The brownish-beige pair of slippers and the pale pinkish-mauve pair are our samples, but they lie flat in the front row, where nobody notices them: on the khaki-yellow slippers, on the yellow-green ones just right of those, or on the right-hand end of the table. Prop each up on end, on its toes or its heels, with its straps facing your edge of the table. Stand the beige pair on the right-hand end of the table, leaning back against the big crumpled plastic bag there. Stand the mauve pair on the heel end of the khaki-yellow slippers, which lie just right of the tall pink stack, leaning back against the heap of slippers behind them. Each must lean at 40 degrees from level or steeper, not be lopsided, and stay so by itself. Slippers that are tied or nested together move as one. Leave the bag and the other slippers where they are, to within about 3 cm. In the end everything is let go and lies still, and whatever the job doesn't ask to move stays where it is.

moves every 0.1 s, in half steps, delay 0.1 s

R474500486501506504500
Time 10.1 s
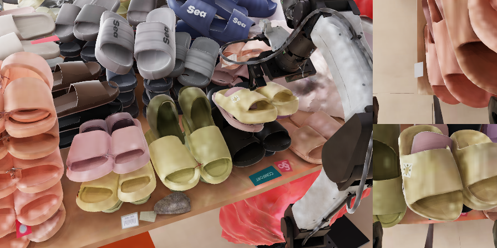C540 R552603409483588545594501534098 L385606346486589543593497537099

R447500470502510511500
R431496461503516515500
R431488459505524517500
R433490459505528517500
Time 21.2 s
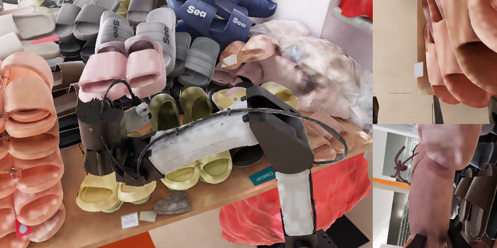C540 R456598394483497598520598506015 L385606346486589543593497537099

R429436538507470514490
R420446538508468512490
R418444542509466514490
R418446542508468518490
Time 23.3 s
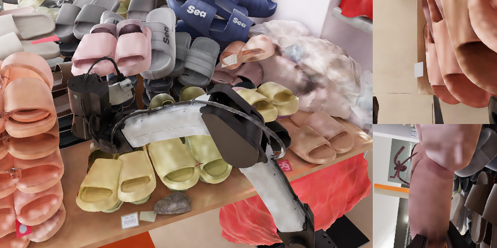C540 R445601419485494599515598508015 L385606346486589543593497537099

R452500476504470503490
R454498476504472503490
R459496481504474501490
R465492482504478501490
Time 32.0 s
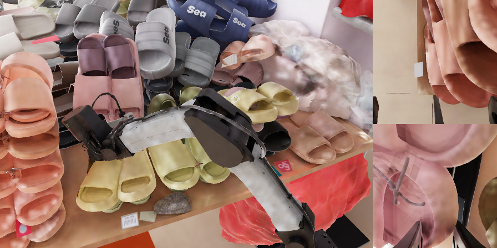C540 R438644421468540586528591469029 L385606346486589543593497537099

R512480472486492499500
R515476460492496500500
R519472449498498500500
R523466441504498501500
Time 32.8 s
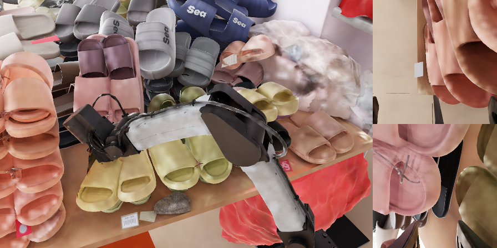C540 R443642410467547581538586466037 L385606346486589543593497537099

R558384418545492473514
R560384421545494471509
R564390421546494467513
R566396420546494467509
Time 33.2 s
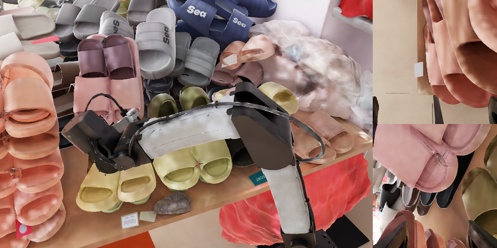C540 R448629397465537586552584484055 L385606346486589543593497537099

R554420446536498475505
R541446470524502485500
R531468488516506491500
R525478489511506496500
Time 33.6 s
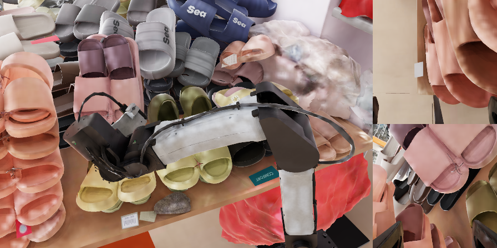C540 R453620390465529589561579498062 L385606346486589543593497537099

R523478488509504498500
R521478486508504500500
R517478487506502501500
R512480492
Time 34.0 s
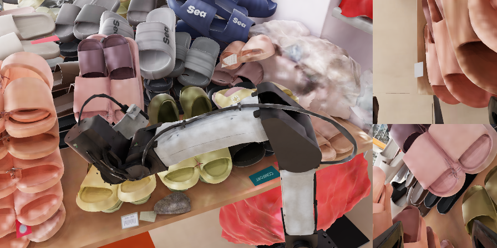C540 R454619389467527590563578500062 L385606346486589543593497537099

R507488497
hold
R498504498
R498504498
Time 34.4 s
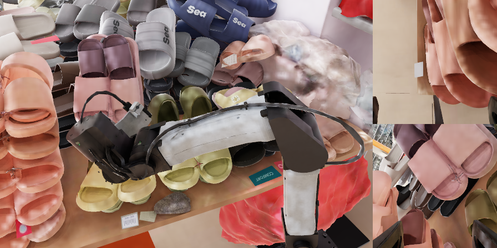C540 R456617389467525591562578500062 L385606346486589543593497537099

R498504498
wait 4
R524490491491498494500
R548476484484496488500
R562452476478496495500
R534442483485498511500
R528438483483498515500
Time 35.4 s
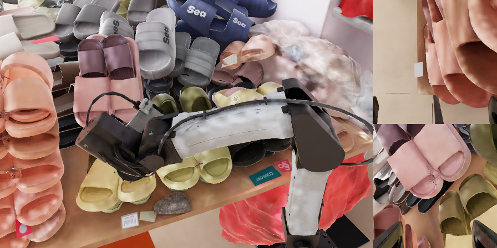C540 R466617386472536589574567496062 L385606346486589543593497537099

R539450482481498504500
R554448479477496501500
R557440483478498510500
R562442488479498510500
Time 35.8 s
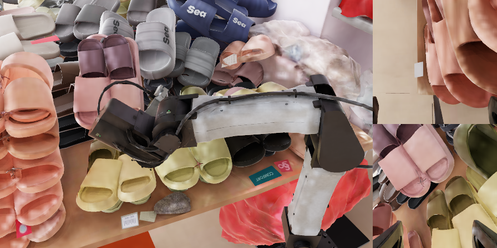C540 R476612383474546585579561491062 L385606346486589543593497537099

R560454494480500508500
R564464505483500505500
R567470514483502505500
R572476519485502503500
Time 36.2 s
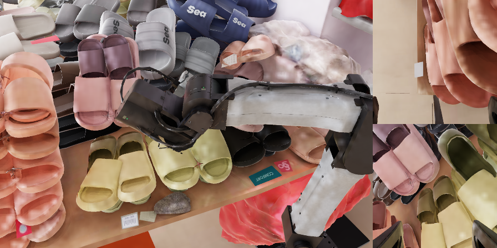C540 R488606382474554580580559487062 L385606346486589543593497537099

R575486522488500499500
R577498524489498494500
R580510527490498490500
R552512517492496490500
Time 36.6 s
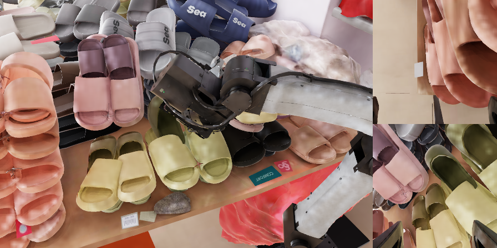C540 R502602385474557578578560482062 L385606346486589543593497537099

R552512517492496488500
R559514521490496488500
R576514526490498488500
R552508515492496490500
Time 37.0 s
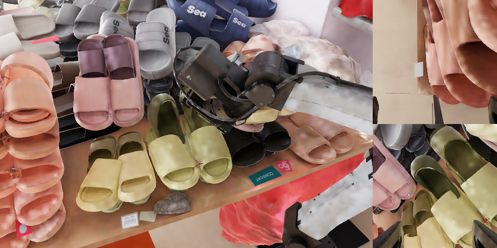C540 R513602389476560576579557480062 L385606346486589543593497537099

R550510513492494490500
R557516518490494488500
R573518524490494488500
R547510512491492492500
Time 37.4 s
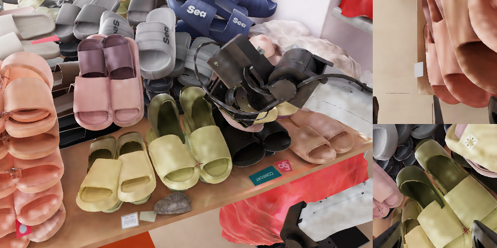C540 R524603392479563575580555477062 L385606346486589543593497537099

R543514509491488492500
R553518511491488492500
R568522516489488492500
R567520514491484492500
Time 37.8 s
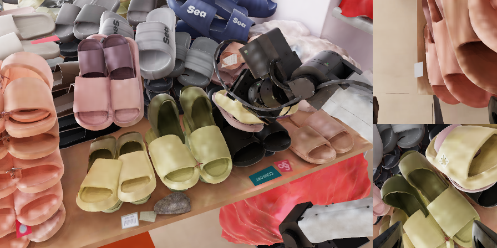C540 R537604394482565574581552474062 L385606346486589543593497537099

R561518511493480494500
R557522510493478494500
R554524507495474497500
R552522507496472499500
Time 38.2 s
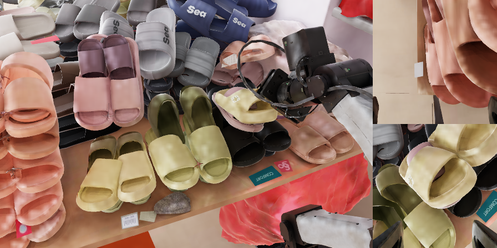C540 R553606397487568572582548470062 L385606346486589543593497537099

R550522506498470502500
R520514504500470502500
R521516507500470502500
R537520510499474504500
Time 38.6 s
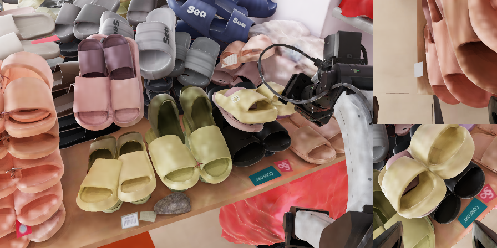C540 R564609397485569571584546472062 L385606346486589543593497537099

R560526515497478504500
R532518513501476504500
R532514515505476503500
R544514513507480504500
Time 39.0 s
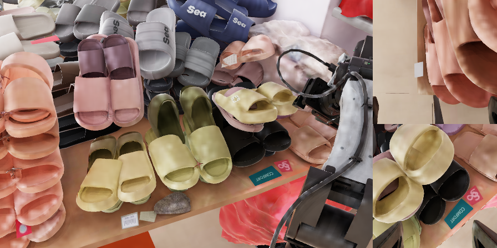C540 R574614398483571568585545474062 L385606346486589543593497537099

R562520515505482503500
R564530518505482505500
R563530520509482506500
R559528519511482506500
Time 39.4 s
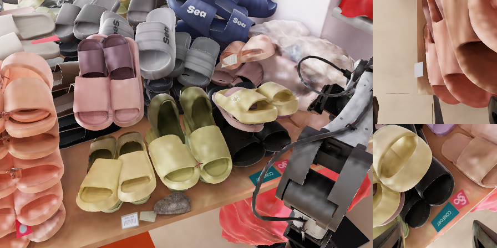C540 R585619399479573566585546476062 L385606346486589543593497537099

R557534518513484507500
R557542520513486507500
R555544520512488509500
R551552519512488511495
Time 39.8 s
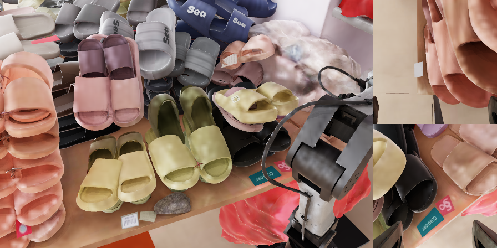C540 R596627401475571565585548480062 L385606346486589543593497537099

R551558519514490513495
R549562519513492515500
R547564518513492515500
R547562518515494515500
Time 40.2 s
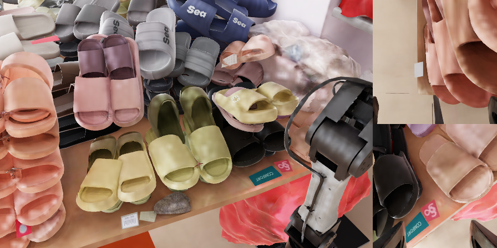C540 R605638404469569565584552484058 L385606346486589543593497537099

R543558517515494515500
R530540512514496513500
R526532512512498511495
R528524514514498509495
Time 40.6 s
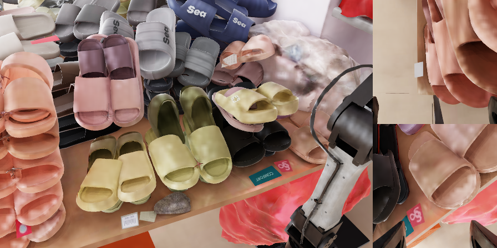C540 R611648405464566566582556487056 L385606346486589543593497537099

R528526512512500513495
R528522512512500511500
R530510512513500507500
R530502514513502505500
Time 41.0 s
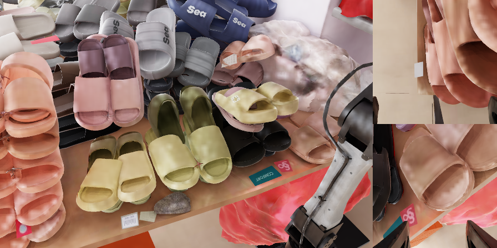C540 R612654406460565565579560489051 L385606346486589543593497537099

R532498515514502503500
R532498515514502503500
R534500515513502505500
R534500515513502505500
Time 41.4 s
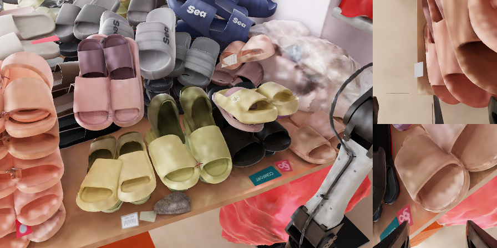C540 R614657406459564565578561490051 L385606346486589543593497537099

R530494514514504503500
R524490511512504502500
R522486511512504502500
R520486510512504502500
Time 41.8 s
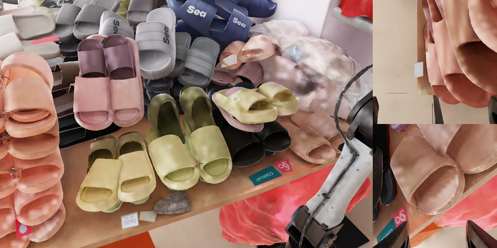C540 R615658407458563566578562490051 L385606346486589543593497537099

R520486510512504502500
R520486510512504502500
R518490510510502502500
R511494506506500501500
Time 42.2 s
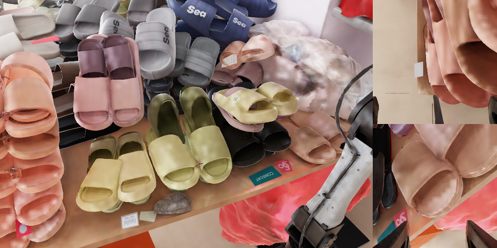C540 R617657407459561568578562491051 L385606346486589543593497537099

R504496503
hold
hold
hold
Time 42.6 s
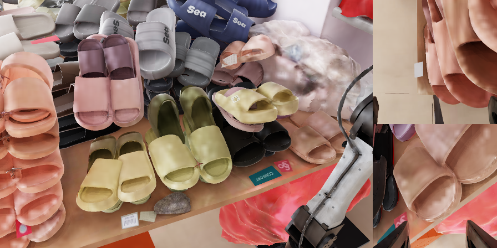C540 R618657408459559569578563493051 L385606346486589543593497537099

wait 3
R496514497499508514500
R493526496498514528500
R487538495497518542500
R479544493496520548500
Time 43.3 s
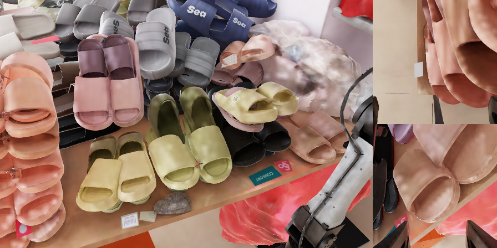C540 R619658408458557571574567491051 L385606346486589543593497537099

R473546492497522553500
R473542494497522553500
R473540494497522554500
R473540494497522554500
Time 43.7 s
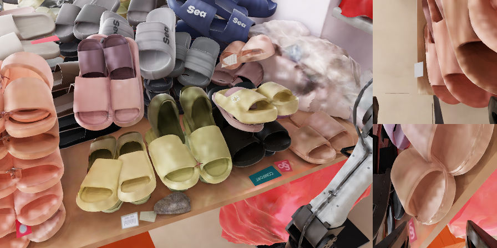C540 R617665408454547575556581484051 L385606346486589543593497537099

R473538494497522554500
R471538494497522554500
R469532502499518551500
R468528506500514549500
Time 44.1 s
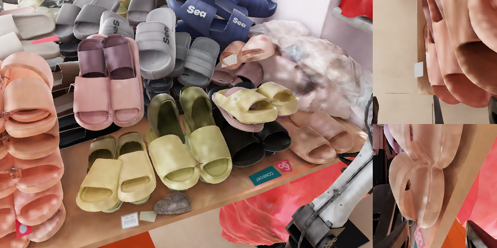C540 R616671407452537580535591479051 L385606346486589543593497537099

R466520515501510543500
R463514521503506535500
R464506517500502529500
R460504516499500524500
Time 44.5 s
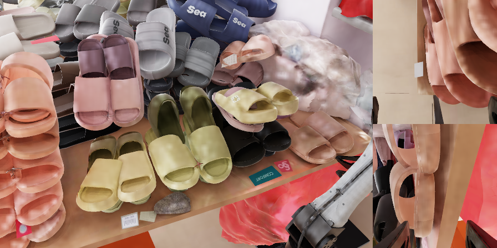C540 R615674410453527584519596480051 L385606346486589543593497537099

R464506515498498518500
R462506515496498518500
R462504515496498518500
R461504512496498518500
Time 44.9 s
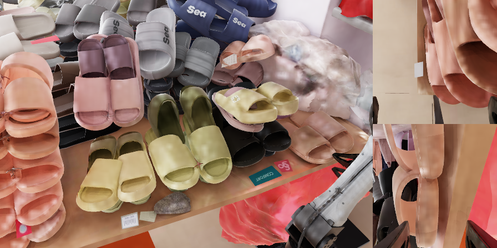C540 R614674413452524584517597482051 L385606346486589543593497537099

R461502512496498518500
R465500509497498516500
R469498504495498513500
R471496500496498511500
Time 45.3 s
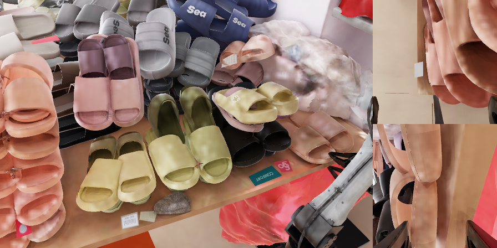C540 R612675415451522584513597482051 L385606346486589543593497537099

R473496500498498508460
R473496500499498506460
R476498499497498505470
R476510497491496504485
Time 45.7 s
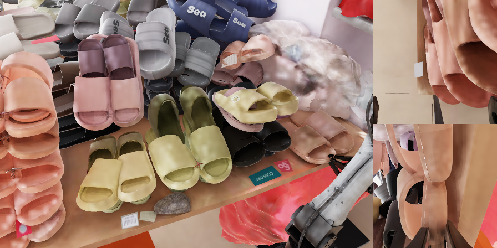C540 R611674415451519585511598485014 L385606346486589543593497537099

R478512495491496504489
R480512496493496503489
R484512497494498501489
R486512497494498501490
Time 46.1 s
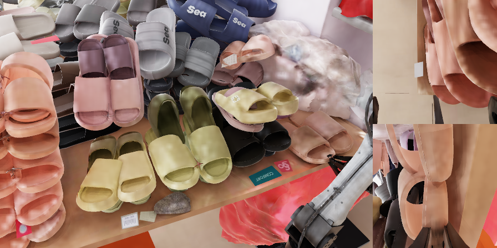C540 R610673415451519585510598484012 L385606346486589543593497537099

R488512498
R490512498
R492512500
R492512500
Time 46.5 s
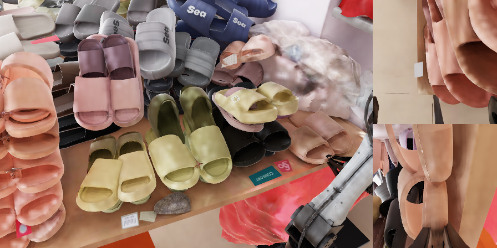C540 R610673415451519585509598483012 L385606346486589543593497537099

R492510498
R494508499
R494508501
R496508501
R496508499
R496508499
R496508499
R496508499
R498508500
R498508500
R498508500
R498508500
R498508500
R498508500
R501504494
R502500488
R506500481
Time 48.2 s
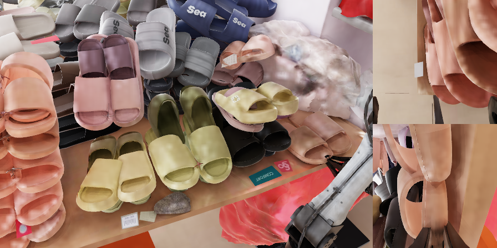C540 R608673415450519584508598482012 L385606346486589543593497537099

R512502474501504494490
R526504473504508491490
R532504472504510493490
R535504471504512491490
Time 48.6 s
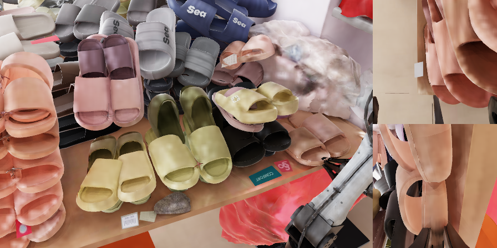C540 R605673412447520583506598480012 L385606346486589543593497537099

R536504473504512491490
R538504473504512493490
R541502472504514493490
R540504474504512491490
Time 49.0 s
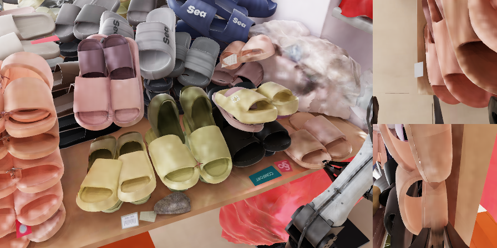C540 R605673409448520583506598480012 L385606346486589543593497537099

R539504480504512493490
R540504484504512491490
R539504488504510493490
R537502487503510495490
